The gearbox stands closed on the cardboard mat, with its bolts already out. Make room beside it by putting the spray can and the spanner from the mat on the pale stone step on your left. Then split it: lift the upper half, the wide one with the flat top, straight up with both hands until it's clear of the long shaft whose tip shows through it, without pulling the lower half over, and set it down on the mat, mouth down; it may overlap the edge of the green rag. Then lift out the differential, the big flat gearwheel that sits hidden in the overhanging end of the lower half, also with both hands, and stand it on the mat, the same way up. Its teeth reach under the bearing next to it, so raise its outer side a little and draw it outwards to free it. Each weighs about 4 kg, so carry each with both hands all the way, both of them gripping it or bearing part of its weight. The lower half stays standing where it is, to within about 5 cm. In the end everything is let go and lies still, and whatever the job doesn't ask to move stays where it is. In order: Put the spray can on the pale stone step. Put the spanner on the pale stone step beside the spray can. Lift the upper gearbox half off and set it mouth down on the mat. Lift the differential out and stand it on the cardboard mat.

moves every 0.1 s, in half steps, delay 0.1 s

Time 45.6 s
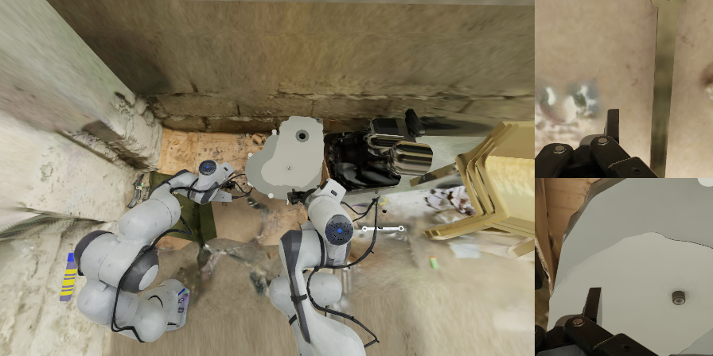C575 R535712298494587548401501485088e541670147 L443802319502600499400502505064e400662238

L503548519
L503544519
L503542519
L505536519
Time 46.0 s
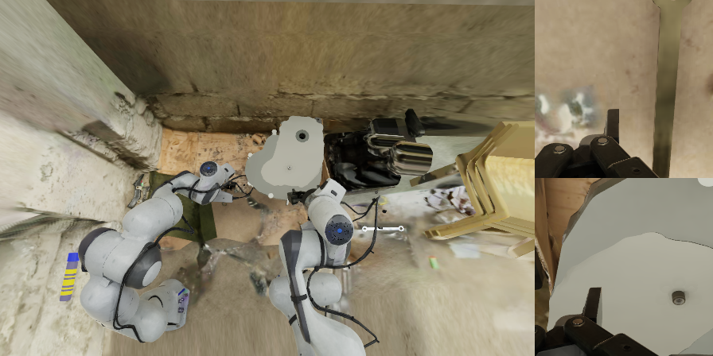C575 R535712298494587548401501485088e541670147 L443805319502600499400502505064e401664240

L503532519
L503530519
L503530519
L503530519
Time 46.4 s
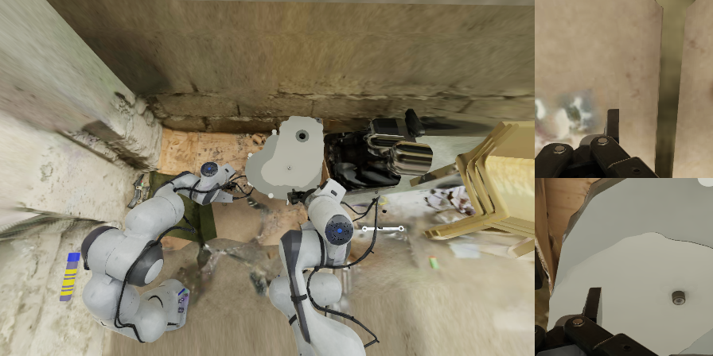C575 R535712298494587548401501485088e541670147 L443807319502600499400502505064e402665241

L503532517
L503532517501502504460
L503532517501502504460
L505532517501502504460
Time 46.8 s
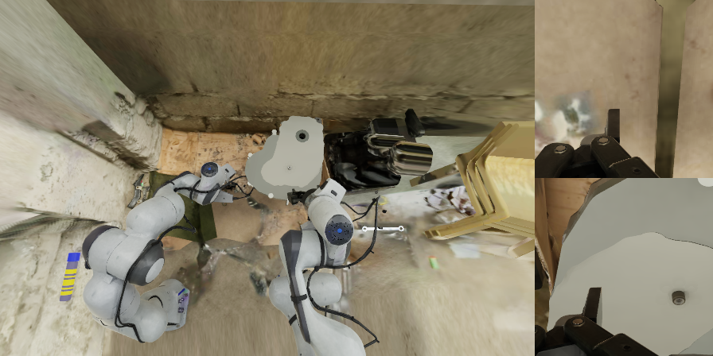C575 R535712298494587548401501485088e541670147 L441807320501600499400501505047e402665241

L510532510502502502460e507530528
L515536507500504502468e509532530
L515536505500502502477
L515536505500502502478
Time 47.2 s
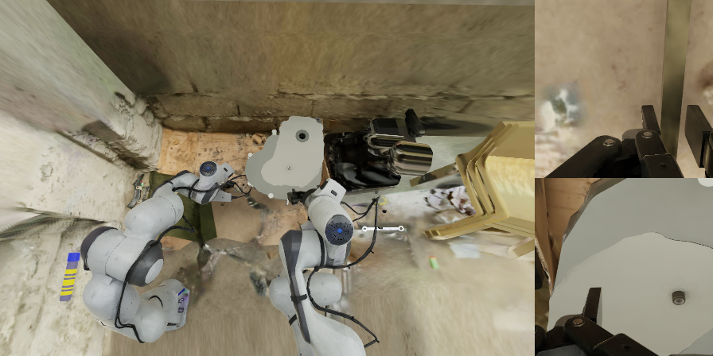C575 R535712298494587548401501485088e541670147 L440807320501600500400501505023e402665241

L515536505500502502478
L515536505500502502478
L515536505
L515536505
L515536505
L515536505
L515536505
L515538505
L515538505
L515538505
L500500500500500500490
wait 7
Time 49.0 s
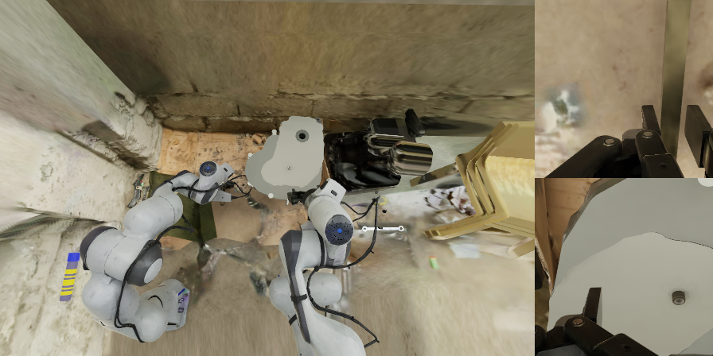C575 R535712298494587548401501485088e541670147 L441807320501600500400501506023e401665241

hold
hold
hold
hold
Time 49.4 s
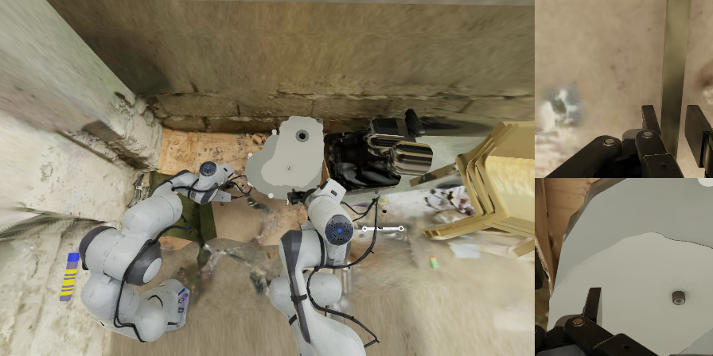C575 R535712298494587548401501485088e541670147 L440807320501600500400501505023e400665241

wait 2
L500484500
L500468500
L500424500
L498382498
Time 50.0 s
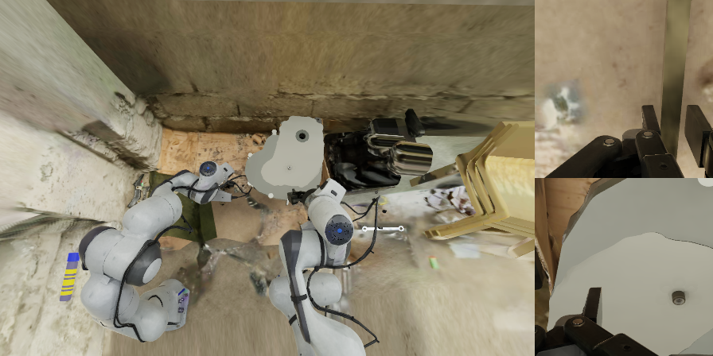C575 R535712298494587548401501485088e541670147 L441805321501600501400501505023e400663239

L477360482
L459354468
L427380441498506498490
L405408418496510497490
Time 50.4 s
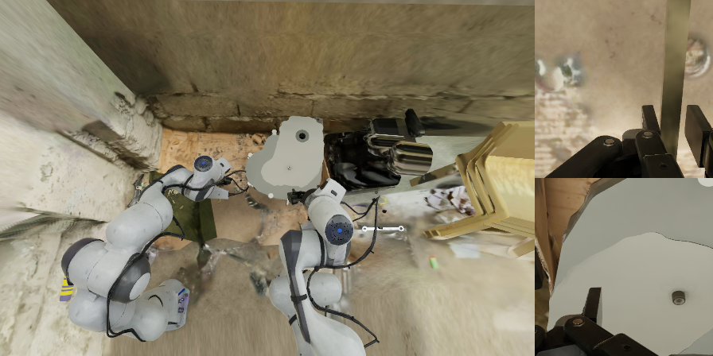C575 R535712298494587548401501485088e541670147 L436785320499600502400499505023e396655229

L380436396495514495490
L366450385495516495490
L358456380497516495490
L356454382499516496490
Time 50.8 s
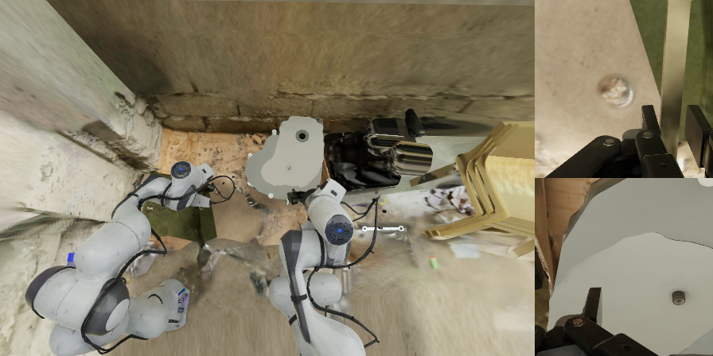C575 R535712298494587548401501485088e541670147 L416778307498600500401498511023e389647213

L360450384501514494490
L364448385501514492490
L369448388501516492490
L373450391501516492490
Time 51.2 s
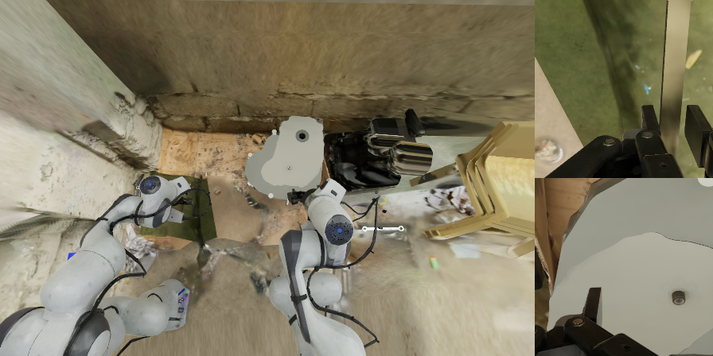C575 R535712298494587548401501485088e541670147 L393773291497600499402497517023e383643193

L378452396501516492490
L379454402503516492490
L369454400503518494490
L360454396503518494490
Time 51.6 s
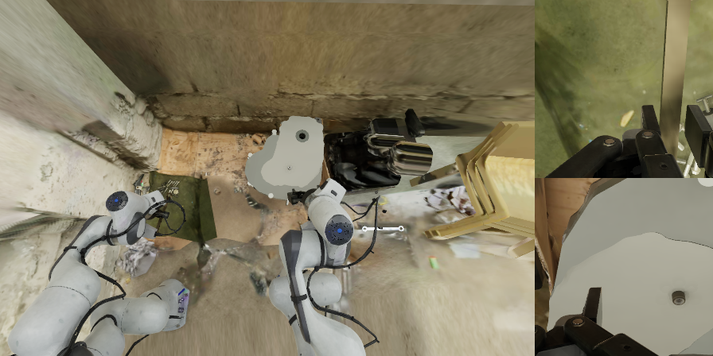C575 R535712298494587548401501485088e541670147 L372768276498600498403499523023e380643174

L352456393505518495490
L350456393505518495490
L357462398505518495490
L365466403505520495490
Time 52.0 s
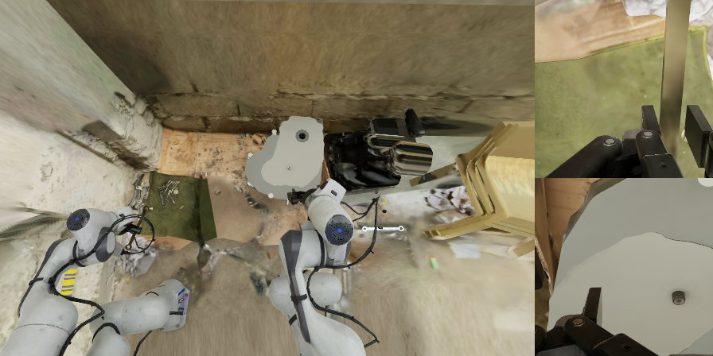C575 R535712298494587548401501485088e541670147 L347764260498600498404499529023e381648159

L370474408505516495490
L373480411505514495490
L372490405505496495490
L369494400505478495490
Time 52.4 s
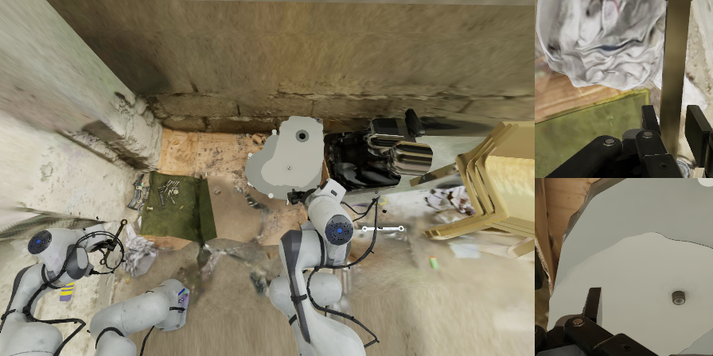C575 R535712298494587548401501485088e541670147 L326763244499600499405499532023e385651151

L368500398503466494490
L366506396503460496490
L376522407500462498490
L384538419500462498490
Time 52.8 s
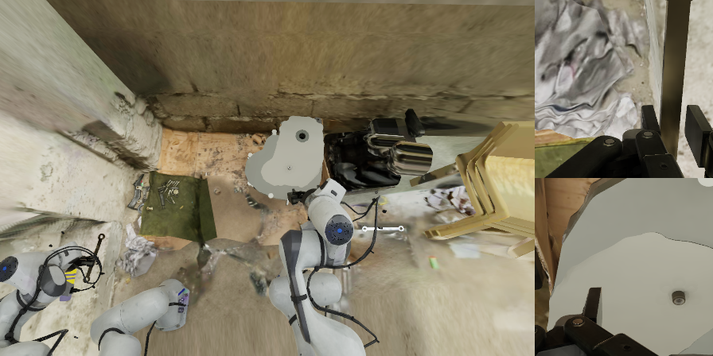C575 R535712298494587548401501485088e541670147 L308764228500600501400500510023e387651151

L412562444498476498490
L433580464494490499490
L454588482494500499490
L467592492494504499490
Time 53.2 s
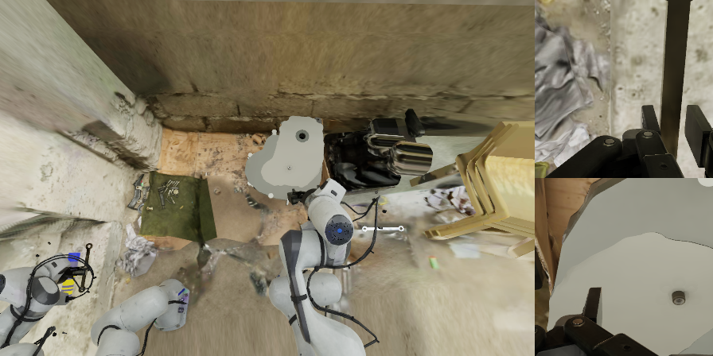C575 R535712298494587548401501485088e541670147 L299773220500600503400500498023e383648158

L478576498494504499490
L484558501496504497490
L485536504
L485520505
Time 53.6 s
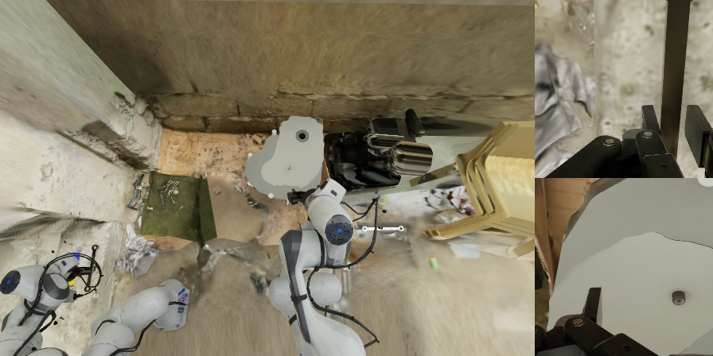C575 R535712298494587548401501485088e541670147 L298783219500600499400500498023e376645168

L485510505
L485504505
L485502505502504498522
L487502506502504498522
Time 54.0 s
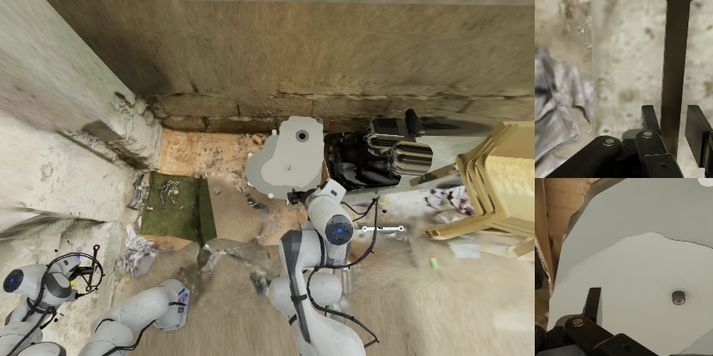C575 R535712298494587548401501485088e541670147 L298784219500600499400500498023e374644170

L487502506502504498522
L487502504502502498513
L488502500
L492502499
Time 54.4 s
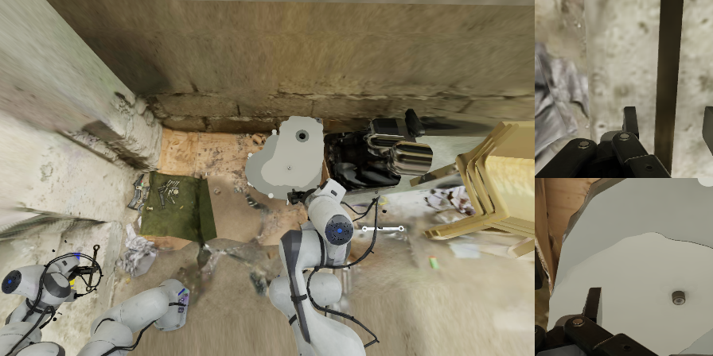C575 R535712298494587548401501485088e541670147 L297784220500600501400500500045e373644170

L496502499
hold
hold
hold
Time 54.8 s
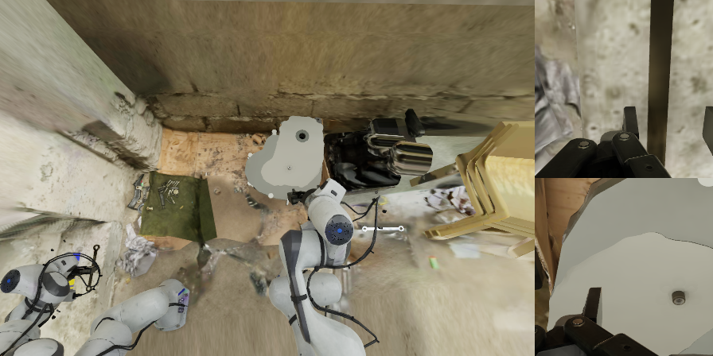C575 R535712298494587548401501485088e541670147 L296784220501600500400501500045e373644171

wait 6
L502484500
L502468500
L504424501
L508384501
L526360517502498498518
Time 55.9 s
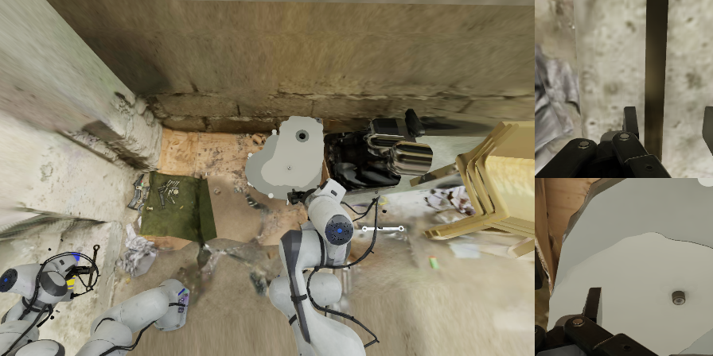C575 R535712298494587548401501485088e541670147 L296779220502600499400502501045e376645168

L544352530504496499518
L580370554505496495517
L607390575504494490500
L630410594502494488500
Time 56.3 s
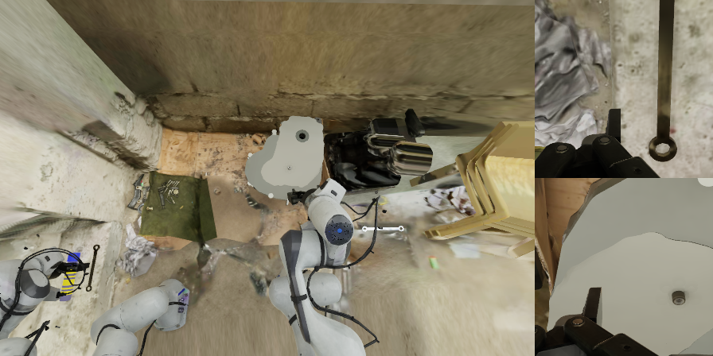C575 R535712298494587548401501485088e541670147 L304760228505600501400505502062e384648157

L642422604498494486500
L652434608499496484500
L654440604497496481500
L646450592498496477500
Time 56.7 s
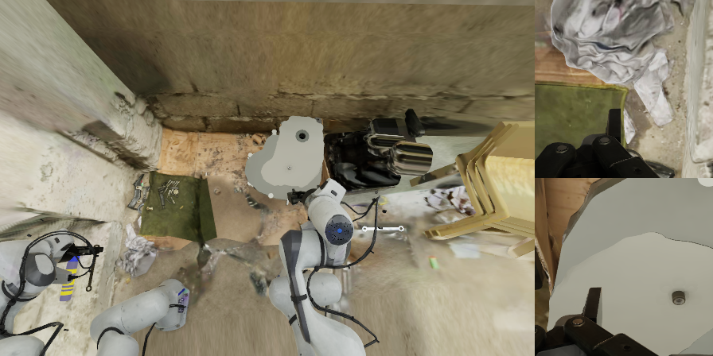C575 R535712298494587548401501485088e541670147 L326750247515599503401515501062e385650152

L636458581498494475500
L631466576497494473500
L629470573497494471500
L635476578495494471500
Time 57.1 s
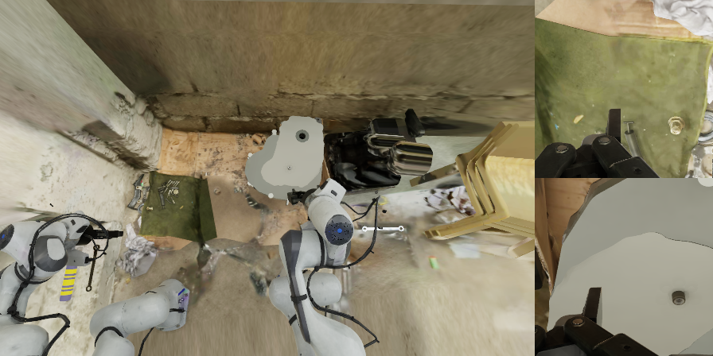C575 R535712298494587548401501485088e541670147 L348745261530595506405530502062e381650153

L638480583493494472500
L641486587491496472500
L640488593491496472500
L639492597492496474500
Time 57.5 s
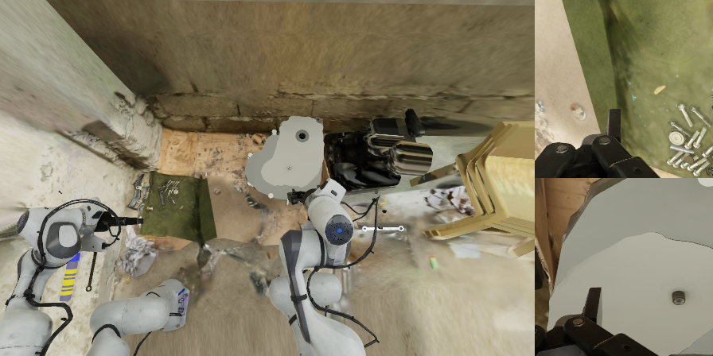C575 R535712298494587548401501485088e541670147 L372741273547588508412547502062e376648159

L637494599492496474500
R506502503499500506478 L639494601492496474500
R511504504498502512478 L639492601492496474500
R529512511495504528478 L641492602494496475500
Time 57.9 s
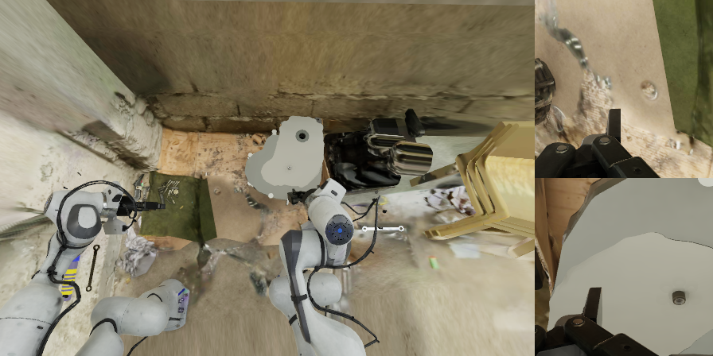C575 R535712298493587548401500486073e542670148 L395739288562578508421562502062e373644171

R540516517493506541493 L640494604494496475500
R548520525491506553500 L642496604496498475500
R552520529490504557500 L642496604498500475500
R551520535490504559500 L642498606498500475500
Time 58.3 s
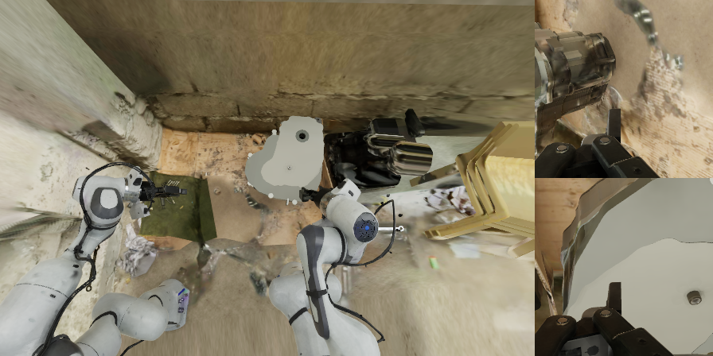C575 R543715299475585546403477491066e546668150 L418736302574567510433574500062e375643187

R548518537490504559500 L642498606498500475500
R547518535490504559500 L644500608500500476500
R545516532490504559500 L644500608501502474500
R542516530490504559500 L646500609501502474500
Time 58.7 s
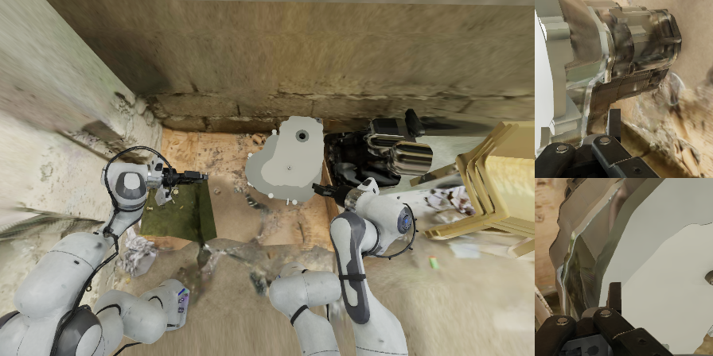C575 R552719303452575545415447497066e555664157 L441733317583554511446584500062e382644203

R536514529490504559500 L648498607501502474500
R530520527490504557500 L650496607499502471500
R528524527490504557500 L650494605499504471500
R514532525490504557500 L650492605501504470500
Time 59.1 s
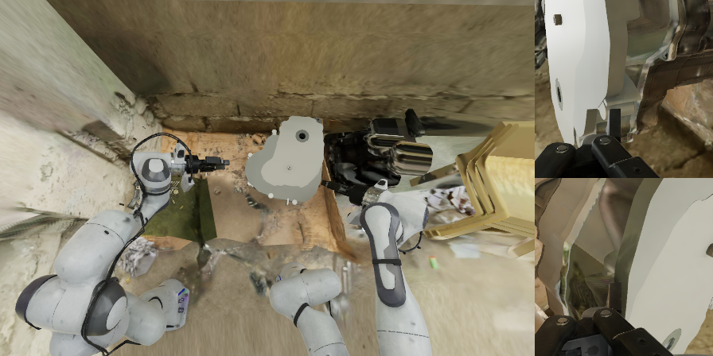C575 R558723306433559544435424504066e565662165 L464731332591540513460591501062e391649219

R504538523492504557500 L650492607501504470500
R492540521493502554500 L641494602501502472500
R485538518493502550500 L630496594501504474500
R483524513495502538500 L599498572499504480500
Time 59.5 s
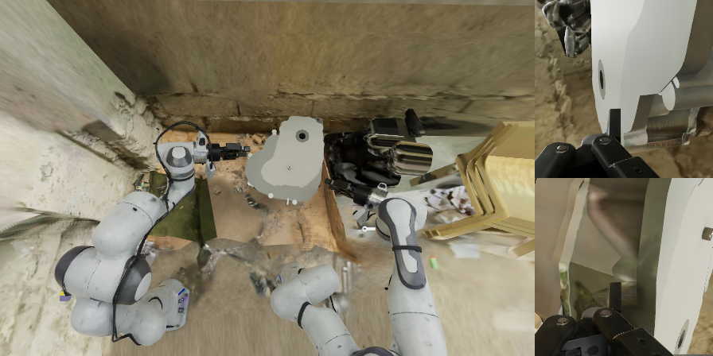C575 R559731309420540544460409510066e574663172 L485730346596525514474597502062e399657232

R486512510498502526500 L570498555500504486500
R491500507501500516500 L539496535499502492500
R493492505503498509500 L517494519
R493490503503498505500 L507492507
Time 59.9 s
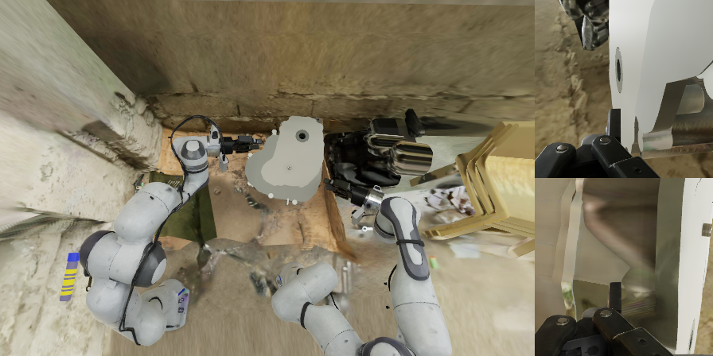C575 R558734309417533545470406513066e579665175 L494730352597520514479598503062e404664239

R493488505 L504492503
R493490505 L504494501
R491490505 L502496500
R493492503
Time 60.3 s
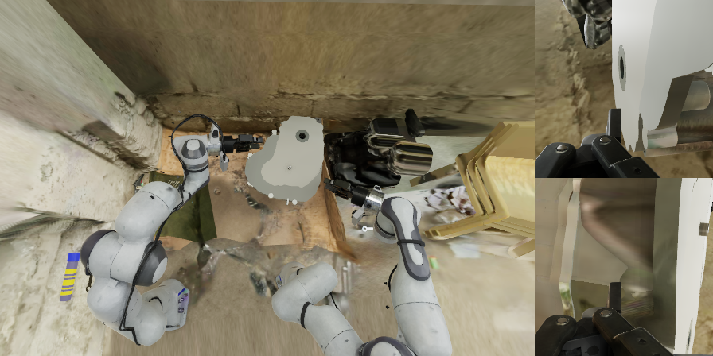C575 R558733310416532545470405512066e579665175 L494730352597520513479598503062e404664239

R495496503
hold
hold
hold
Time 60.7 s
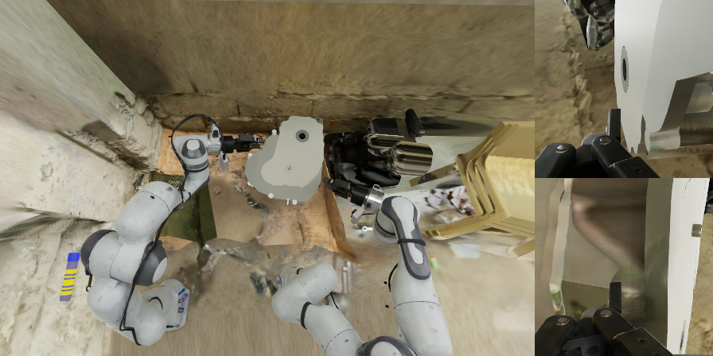C575 R557732310416531544471405511066e579665175 L494729352597519513480598502062e404664240

hold
hold
hold
hold
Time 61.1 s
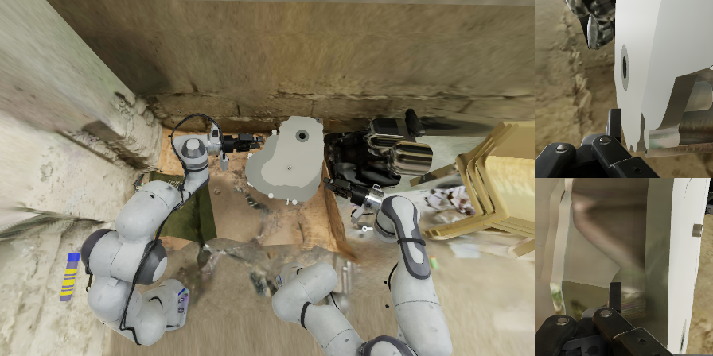C575 R557732310416531544471405511066e579665176 L494729353597519513481598502062e404665240

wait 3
R489504506 L514504500
R476508512 L528508503
R462514518 L544512506
R451522524 L555518510
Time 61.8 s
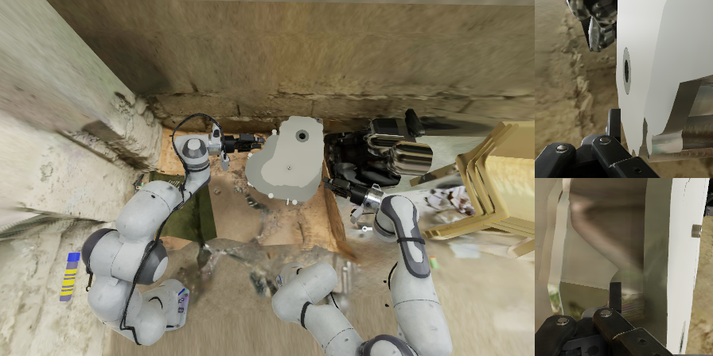C575 R556732311415530544472405511066e579664177 L497729352598518512481598502062e404666241

R453524522 L551520513
R460524519 L544518514
R476518512 L530512513
R489512506 L516506511
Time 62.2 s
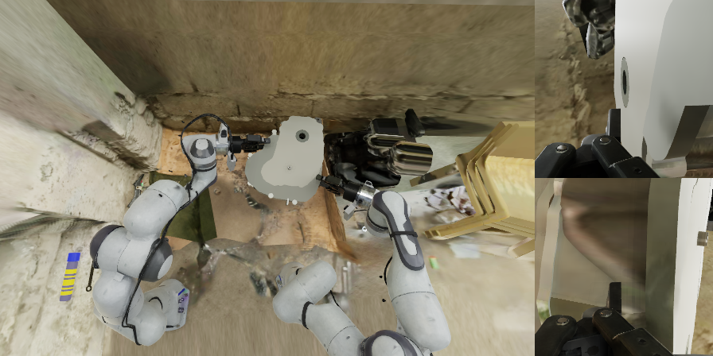C575 R550734314415531543471405511066e581664179 L503732353598519510481598502062e406668242

R495508503 L508502510
R498506502 L505502507
R498506502 L505502507
R498506502 L505502507
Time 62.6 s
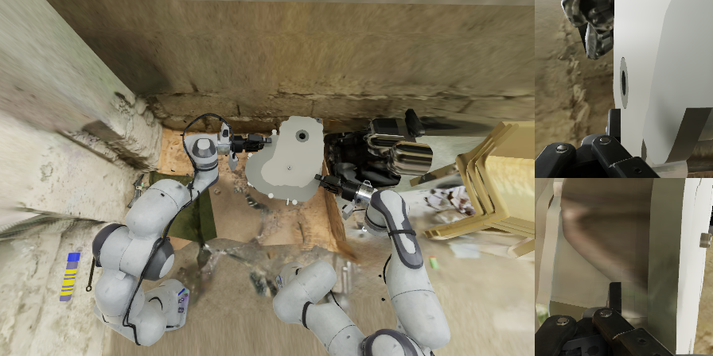C575 R550735314415531543471405511066e581664180 L503732353598519511481598502062e407669243

R496506501 L505500505
R496502499 L506500503
hold
R498496498
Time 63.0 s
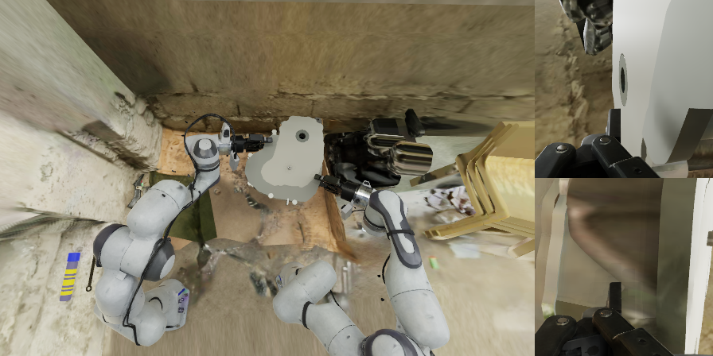C575 R549736315416532544470405512066e581664180 L505732354597519512480598502062e407669243

R500494498 L496500501
R500494498 L496500501
R500496498
R500496498
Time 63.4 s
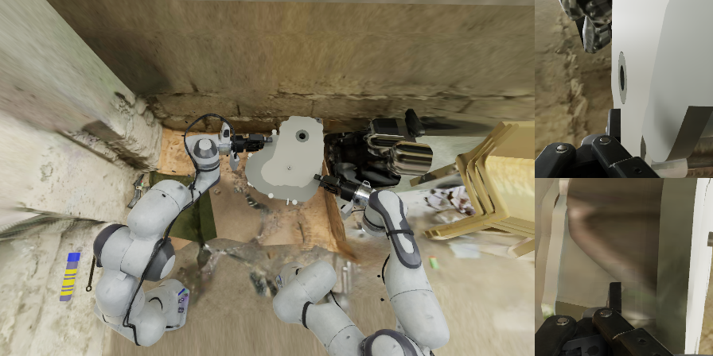C575 R549736315416532544470405512066e581664180 L504732354597520513480598502062e408669243

R500496500
R498496500
R498496500
R498496500
R498496500
R500496500
hold
